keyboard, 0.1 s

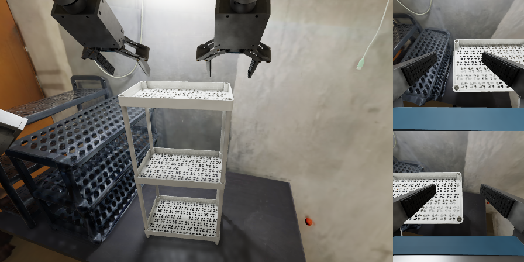R 85 98 500, 8 64 76, 99 0 -10, 93. L -178 99 526, 8 65 76, 99 1 -12, 92. Base. Camera 728, 0 47 88, 100 0 0

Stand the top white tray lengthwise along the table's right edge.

R> d1 f1 x9 L> d1 r1 w1 x9
